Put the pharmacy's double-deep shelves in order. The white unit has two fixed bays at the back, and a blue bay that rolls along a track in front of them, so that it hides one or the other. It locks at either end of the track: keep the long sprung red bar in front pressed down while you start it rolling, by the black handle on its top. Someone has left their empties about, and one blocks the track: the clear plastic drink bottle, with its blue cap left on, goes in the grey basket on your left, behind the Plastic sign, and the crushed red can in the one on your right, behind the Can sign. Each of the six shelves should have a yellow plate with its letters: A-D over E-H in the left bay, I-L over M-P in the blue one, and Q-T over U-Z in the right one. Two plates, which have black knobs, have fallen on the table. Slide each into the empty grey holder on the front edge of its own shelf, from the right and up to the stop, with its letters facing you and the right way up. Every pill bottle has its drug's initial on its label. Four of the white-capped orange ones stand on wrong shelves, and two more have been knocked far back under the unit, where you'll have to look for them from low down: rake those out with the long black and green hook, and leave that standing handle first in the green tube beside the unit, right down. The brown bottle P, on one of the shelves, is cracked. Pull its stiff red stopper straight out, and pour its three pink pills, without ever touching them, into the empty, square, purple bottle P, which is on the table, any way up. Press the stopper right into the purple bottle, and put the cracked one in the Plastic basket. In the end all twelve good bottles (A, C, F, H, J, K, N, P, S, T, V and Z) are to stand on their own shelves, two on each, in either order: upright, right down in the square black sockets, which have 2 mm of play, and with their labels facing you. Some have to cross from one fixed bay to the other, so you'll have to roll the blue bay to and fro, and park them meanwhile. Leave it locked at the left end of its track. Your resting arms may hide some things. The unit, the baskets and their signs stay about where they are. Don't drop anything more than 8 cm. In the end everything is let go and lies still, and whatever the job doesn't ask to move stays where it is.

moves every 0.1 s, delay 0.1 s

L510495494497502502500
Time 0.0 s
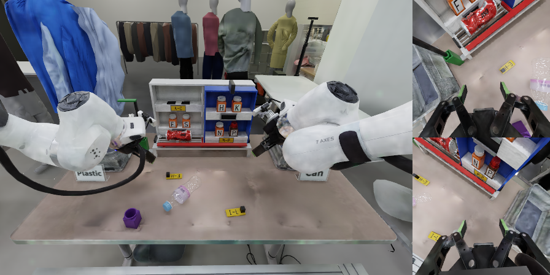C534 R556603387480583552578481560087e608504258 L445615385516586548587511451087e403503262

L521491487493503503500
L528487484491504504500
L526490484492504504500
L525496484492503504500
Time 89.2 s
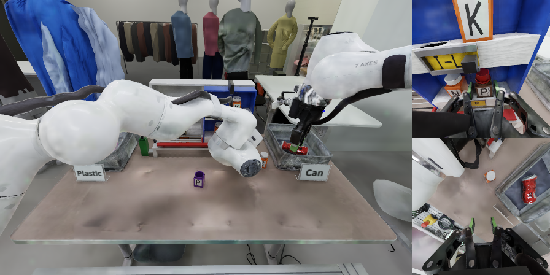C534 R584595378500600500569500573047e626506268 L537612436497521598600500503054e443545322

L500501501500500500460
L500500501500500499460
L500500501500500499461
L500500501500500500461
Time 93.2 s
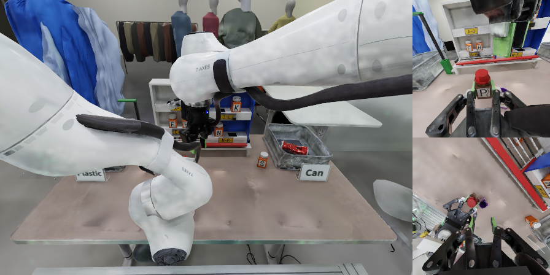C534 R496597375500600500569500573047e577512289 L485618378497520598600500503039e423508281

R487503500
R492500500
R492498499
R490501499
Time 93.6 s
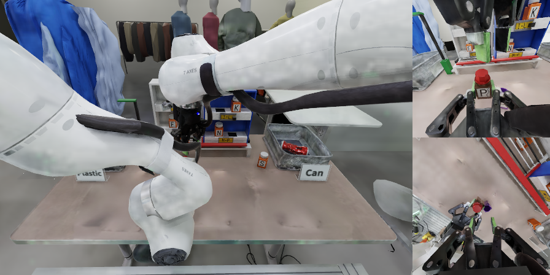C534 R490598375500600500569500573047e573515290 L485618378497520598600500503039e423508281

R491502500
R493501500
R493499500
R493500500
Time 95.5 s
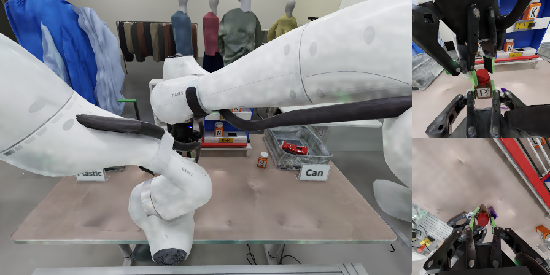C534 R484610375501600500569500573039e568518292 L485618378497520598600500503039e423508281

R499501501501500500466
R499501501501500500473
R500501501500500500473
R500496501500500500473
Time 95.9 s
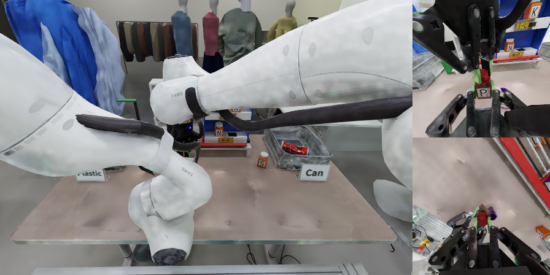C534 R484610375501600500569500573027e568519292 L484618378497520598600500503039e423508281

R500491501
R500487500
R500485500 L501503499
R502483500501499501490 L500503499
R506484500500498500490
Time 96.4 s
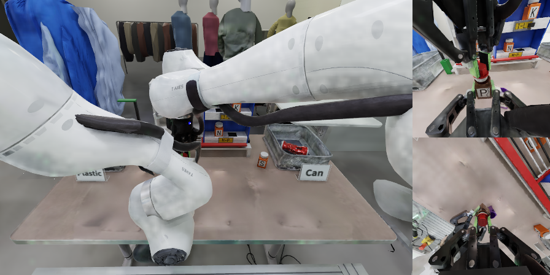C534 R484605375500600500568500573027e569518292 L485618378497520598600500503039e423508281

R521492499500492500490
R532498499500486500490
R538501498500485500490
R535500497500485500490
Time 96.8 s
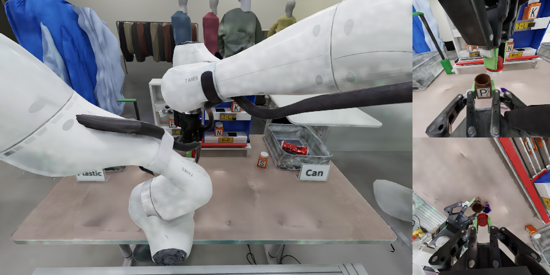C534 R493602375500600500557500582027e575514290 L485618378497520598600500503039e423508281

R533500498501485500490
R534501498501485501490
R536501498500485500490 L501501500499502508490
R535500498500485500490 L502502500498504516490
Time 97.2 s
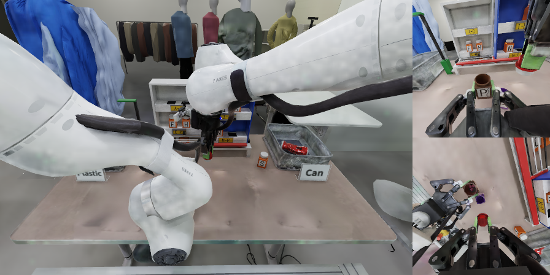C534 R508602374500600500537500593027e585509286 L485618378497520598600503502039e423508281

R533500499501486500490 L502501501498505518490
R530501498501487501490 L502500501499504516490
R522501498500491500490 L501501501499502510490
R517500500500493500490 L502502500499502508490
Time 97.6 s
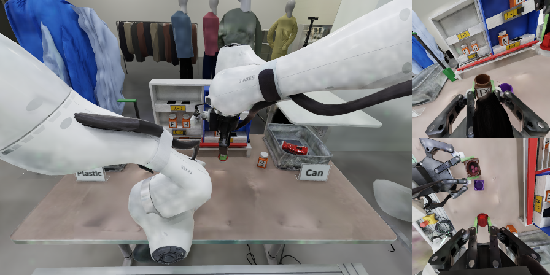C534 R521603374500600500519500598027e593506283 L485618378498522598597526496039e422508281

R514500500500493500490 L502502500499502509490
R515500499500494500490 L501502501499502508490
R513499499501495500490 L501501501499501506490
R509500500501496500490 L501501501499501504490
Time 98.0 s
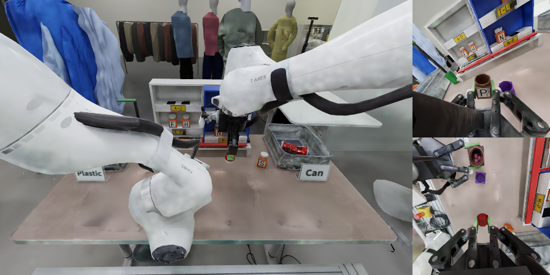C534 R526603374500600500509500600027e596506282 L486618378498522597593537493039e422508281

R507500500500497500490 L501501500499501503490
R505500501 L501502500499502510490
L502502501498504517490
L503502501498504518490
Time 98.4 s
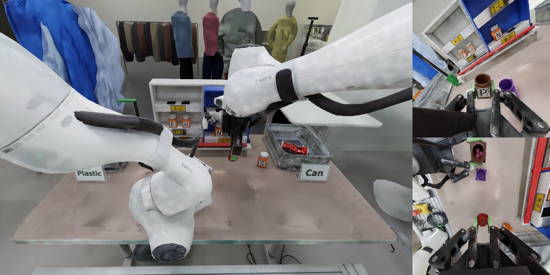C534 R528603374500600500506500600027e598505281 L486619378499523597587548489039e422508281

L503502501498504518490
L502502500498504518490
L502503500498504518490
L502502501498504518490
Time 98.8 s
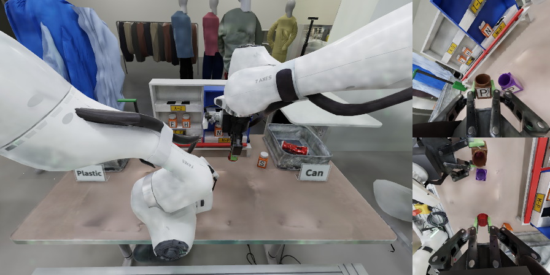C534 R529603374500600500506500600027e598505281 L487619379499525597569570482039e422508281

L503503501498504518490
L503503500497504518490
L503503500498504518490
L502502500499502510490
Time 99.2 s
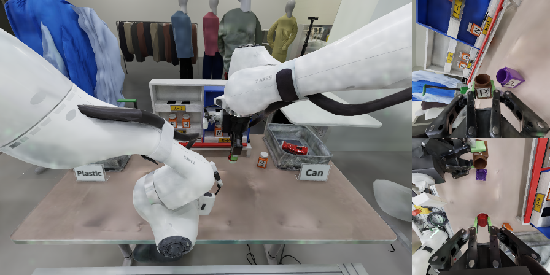C534 R529603374500600500506500600027e598505281 L488620379498528596546585476039e422508282

hold
hold
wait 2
L500501501498502507490
L501502502497504514490
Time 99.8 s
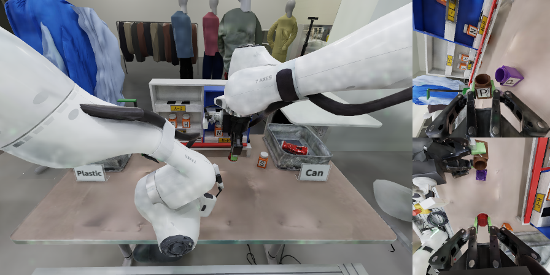C534 R529603374500600500506500600027e598505281 L488621379498528596539588475039e423508282

L501502503497505516490
L501501503497505516490
L500503502497505515490
L501502503497504514490
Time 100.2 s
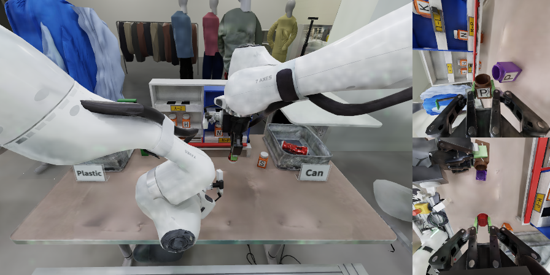C534 R529603374500600500506500600027e598505281 L488621380498532595516594469039e423508283

L501501502498504511490
L501500501498503509490
L501500501498503509490
L501499501498503509490
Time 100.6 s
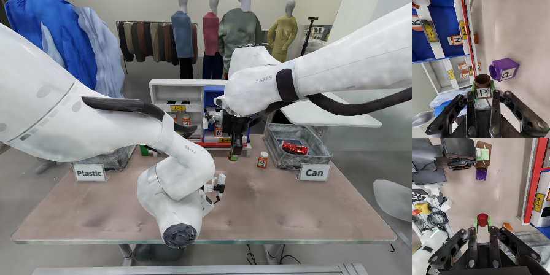C534 R529603374500600500506500600027e598505281 L489622380497534594498594466039e422508283

L502499501499504509490
L501499501499504510490
L501499501499504510490
L501498501498503509490
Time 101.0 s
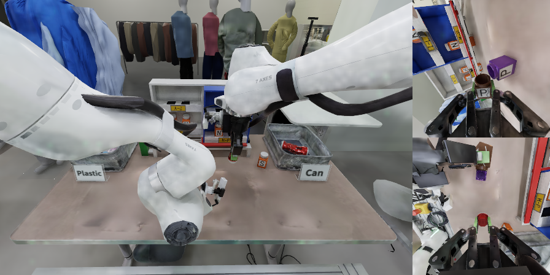C534 R529603374500600500506500600027e598505281 L489622380498535594483592465039e422508283

L501498501498503509490
L502498501499503509490
L502499501499504509490
L502499500499504510490
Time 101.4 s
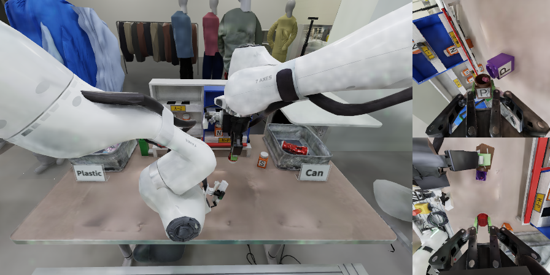C534 R529603374500600500506500600027e598505281 L490621381497536593469588465039e422508283

L503499501499504511490
L503499501499504512490
L503499501500505512490
L503499501500505512490
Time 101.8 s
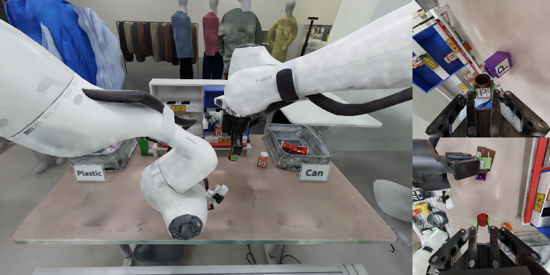C534 R529603374500600500506500600027e598505281 L491621381497537593452581467039e423508283

L503499500500505513490
L504499501499506514490
L504499501499506515490
L504499501499506515490
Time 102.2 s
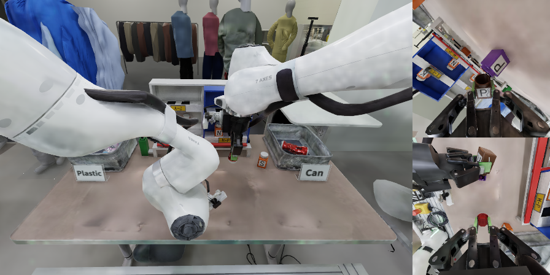C534 R529603374500600500506500600027e598505281 L492620381498537593434569471039e423509284

L502500500500503508490
hold
hold
hold
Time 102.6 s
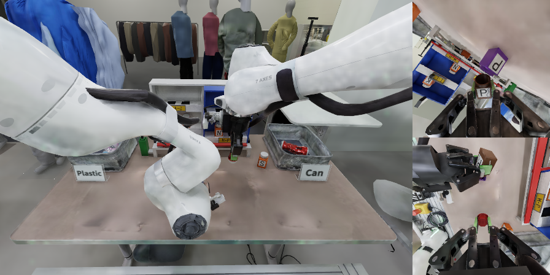C534 R529603374500600500506500600027e598505281 L493620382498537593426562474039e423509284

L499492500
L498485500
L488482499
L481487498
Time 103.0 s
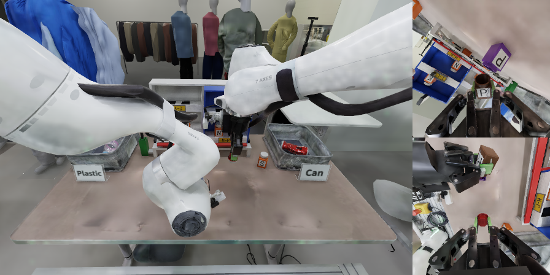C534 R529603374500600500506500600027e598505281 L492616382498536593427563474039e422508281

L480492499
L487492499
L489494499
L490496499
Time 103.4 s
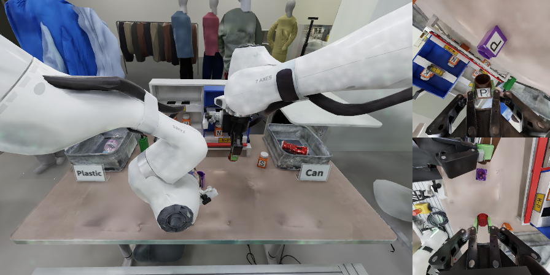C534 R529603374500600500506500600027e598505281 L486612381498536593427563474039e418506275

L492496500
L493496500
L493496500
L493496499
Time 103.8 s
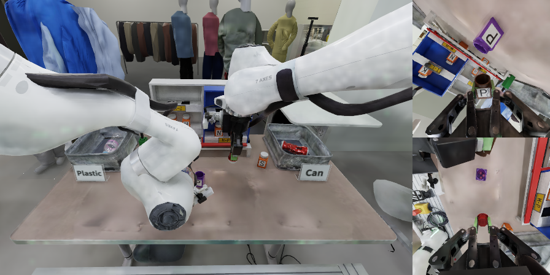C534 R529603374500600500506500600027e598505281 L482611381498537593427563474039e416505272

L494497500
L496498500
hold
hold
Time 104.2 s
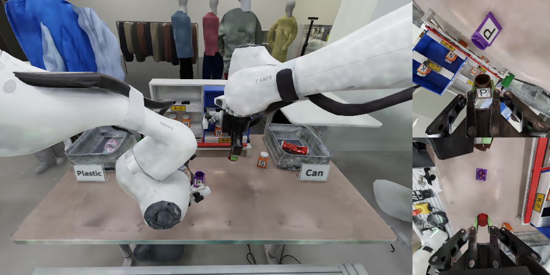C534 R529603374500600500506500600027e598505281 L481610381498537593427563474039e415505269

hold
R488505501500508500490 L490492492497498499490
R476511502500516500490 L480485485494496498490
R466516503500518500490 L474479481493495498490
R467516504500518500490 L475481481493495498490
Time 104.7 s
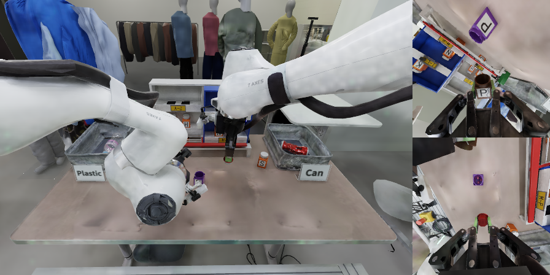C534 R523606374500600500521500598027e594506283 L476606378495541591429563468039e412504261

R470513504500518500490 L475486482493495498490
R470513503499518500490 L476483482493495497490
R469515503499518500490 L475482482493495497490
R469515504500518500490 L475483482492495498490
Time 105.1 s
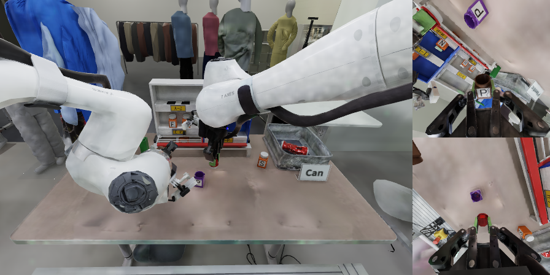C534 R510612375500600500547500588027e584510287 L465598371491550586435562457039e403506244

R470514503500518500490 L474485483492495498490
R470513503499518500490 L474484482492495497490
R482508503499510500490 L473484484493495497490
R494502502 L473484485493496498490
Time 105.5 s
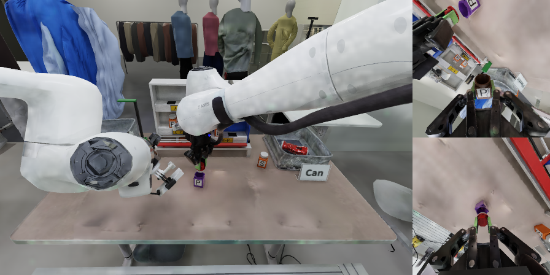C534 R498617376500600501568499573027e576514291 L455591364487559580441560446039e391511232

R501498499 L471487490493496498490
L469488493492495497490
L468490499492495497490
L469491502492496497490
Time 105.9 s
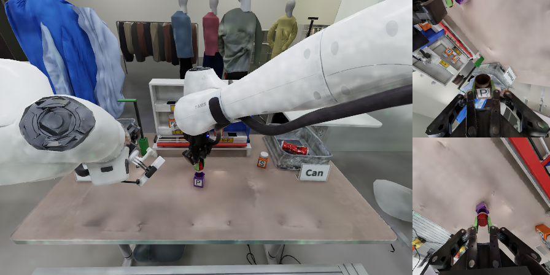C534 R498617376500600500569500573027e575514291 L442585361484567572448556436039e379517225

L469493507493496498490
L469494509493496498490
L470495511493495497490
L470495513493495497490
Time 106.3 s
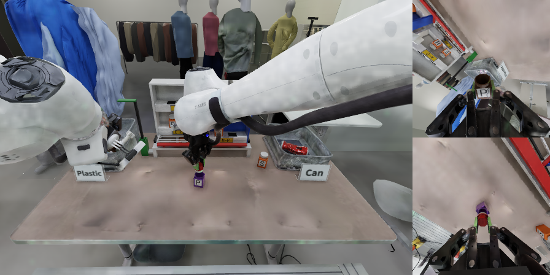C534 R498617376500600500569500573027e575514292 L429582364482575564455551427039e374519225

L470497515492496498490
L472499516492496497490
L472499518493495497490e509489514
L473499519493496498490e511488515
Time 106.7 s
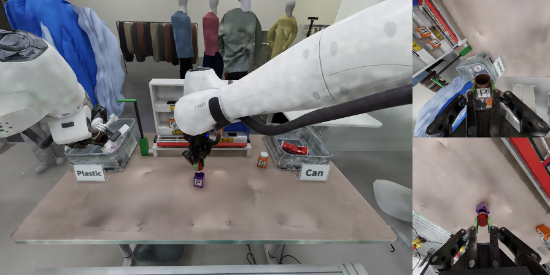C534 R498617376500600500569500573027e575514292 L416581370481582554462545419039e374517229

L475502521493496498490
L476503523493495497490
L478504525493495497490
L480505526492496497490
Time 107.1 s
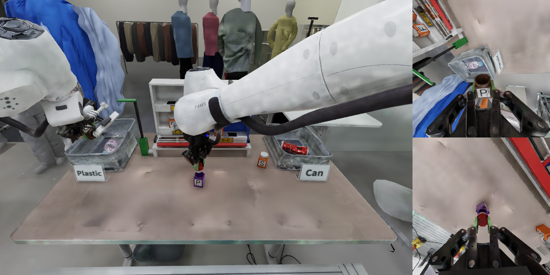C534 R498617376500600500569500573027e575515292 L404582378481587545470539413039e378512238

L482507527492496497490
L483508528493495497490
L485508528493496497490
L485508528493496497490
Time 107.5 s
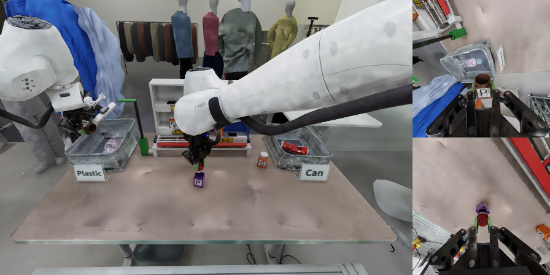C534 R498617376500600500569500573027e575515292 L396585389482592535478531407039e383507252

L485508529493495497490
L485508529493495497490
L486509529492496497490
L486509529492496497490
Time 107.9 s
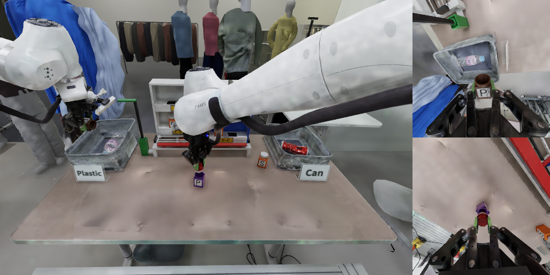C534 R498617376500600500569500573027e575515292 L389589401484596524486522403039e391505268

L486509529493496497490
L486509530493496497490
L486508529493495497490
L486508530492495497490
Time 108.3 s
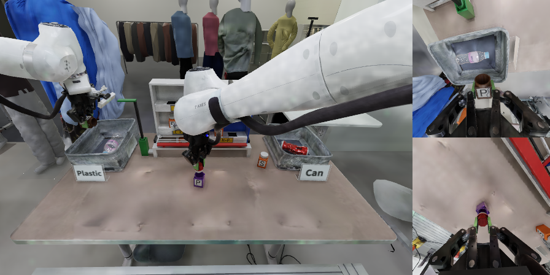C534 R498617376500600500569500573027e575515292 L382593413486598513494513401039e403507287

L487511529493496497490
L486514528493496496490
L490521521495497497490
L493526516496498498490
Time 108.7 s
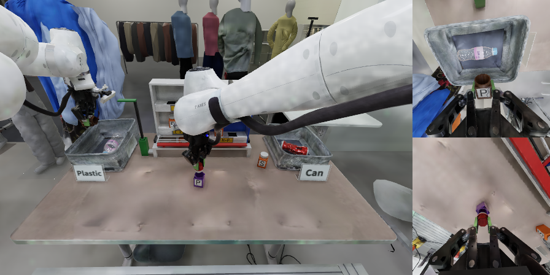C534 R498617376500600500569500573027e575515292 L376599424490599503501503400039e411516306

L499531509
L500533505
L501534501
L502535500
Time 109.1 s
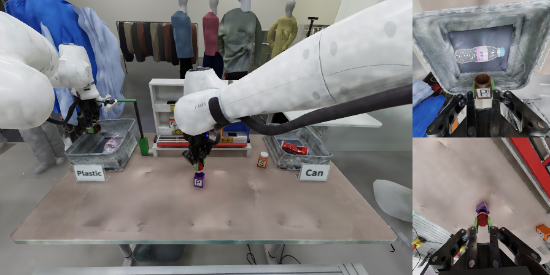C534 R498617376500600500569500573027e575515292 L375612427491600500502500400039e412522314

L501521501
L501518502
L501517501
L500523501
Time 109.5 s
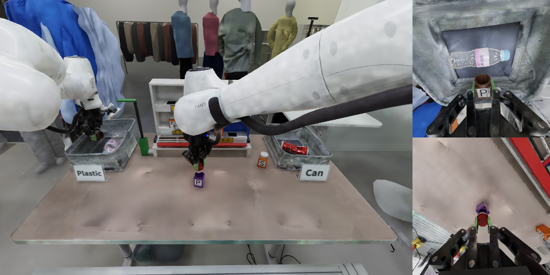C534 R498617376500600500569500573027e575515292 L375621427491600500502501400039e413524316

L501515501
L502509500
L501509500
L501512500
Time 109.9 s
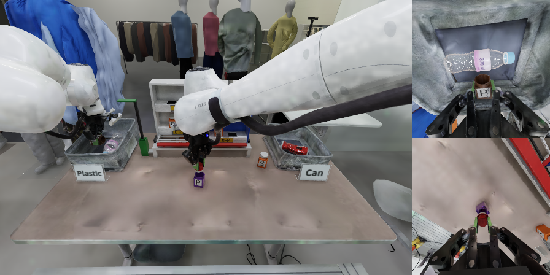C534 R498617376500600500569500573027e575515292 L375628427491600500502500400039e414525318

L501511501
L501508501
L501508500
L501509500
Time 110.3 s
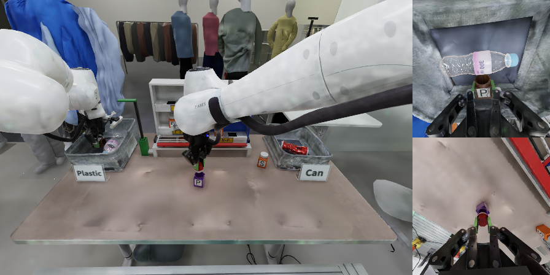C534 R498617376500600500569500573027e575515292 L375631427491600500502501400039e414526319

L501508500
L501505501
L501502501
hold
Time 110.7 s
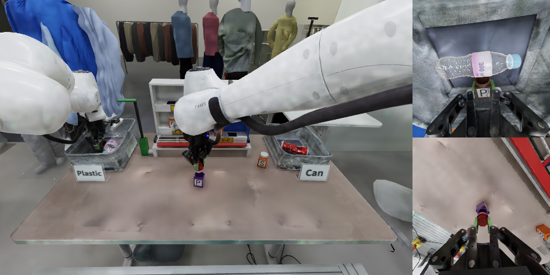C534 R498617376500600500569500573027e575514292 L375633427491600500502501400039e414527320

hold
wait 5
R505505496 L500500500500500500520
R510510492 L500499500500500500520
R512512492 L500499500500500500520
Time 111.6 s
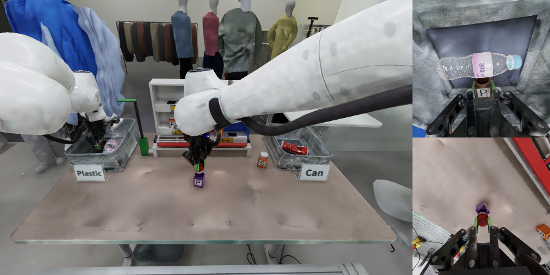C534 R499619375501600499569500573027e575514291 L375633427491600501502501400042e414527320

R509509494 L500500499500500500513
R504507497
R502507499
R501507500 L500485500
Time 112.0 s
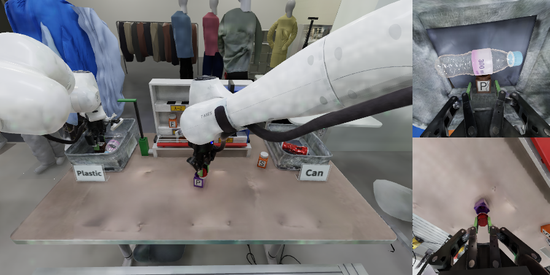C534 R501622373500600499569500573027e577513291 L375633427491600500502501400059e414527319

R501510500 L500471500
R501513500 L500462498
R501516500 L499465498
R501516500 L500469499
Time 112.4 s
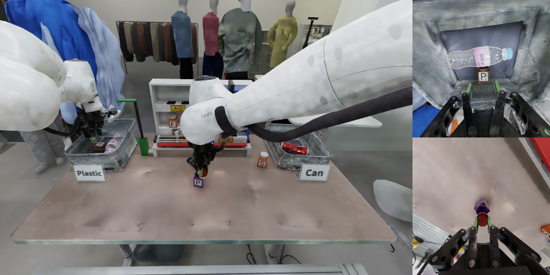C534 R501622373500600500569500573027e577513291 L375621427492600501502501400059e412523316

R501516500 L500468499
R501516499 L500480498
R501516499 L499483498
R501516499 L499484500
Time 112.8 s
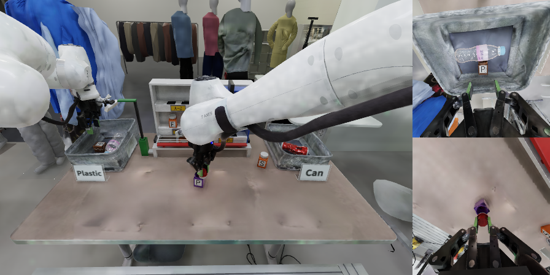C534 R501622373500600500569500573027e577513291 L375610427492600501502501400059e411521313

R501516499 L500478500
R501516499 L500486498
R501516499 L499492499
R501516499 L499492500
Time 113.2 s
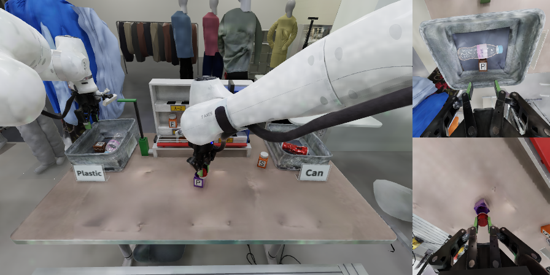C534 R501622373500600500569500573027e577513291 L375604427491600501502501400059e410520312

R501516499 L499489499
R501516499 L499491498
R501516499 L499493499
R501516499 L500493500
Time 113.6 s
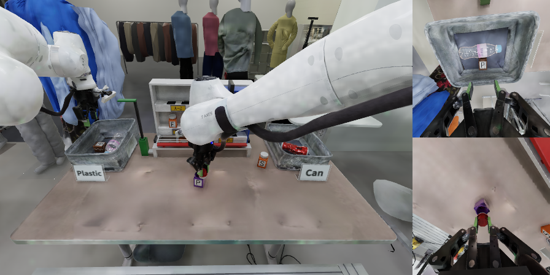C534 R501622373500600500569500573027e577513291 L375600427491600501502501400059e410520312

R501516499 L500492500
R501516499 L499493499
R501516499 L499496499
R501516499
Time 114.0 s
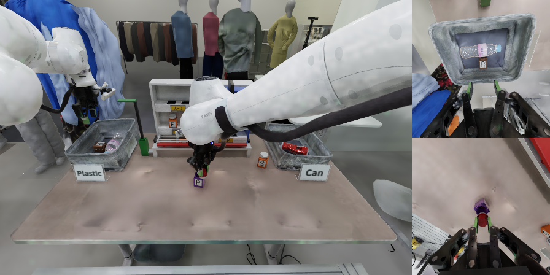C534 R501622373500600500569500573027e577513291 L375598427491600501502501400059e410519311

R501516499
R501516499
R501516499
R501516499
R501516499
R501516499
R501516499
R501516499
R501516499
R501516499
R501516499
R501507499
R501498499
R498494501
R496490503
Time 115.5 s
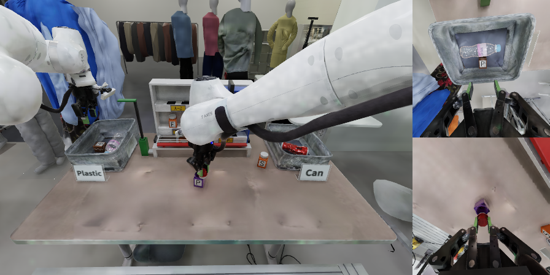C534 R501622373500600500568500573027e577513291 L375598427491600501502501400059e410519311

R495493505
R495499505
R494502505
R495500504
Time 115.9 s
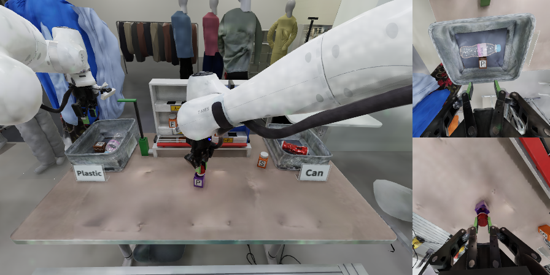C534 R499620375500600500568500573027e576514291 L375598427491600501502501400059e410519311

R498499502
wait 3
R500503500
R500506500
R500509500501500501490
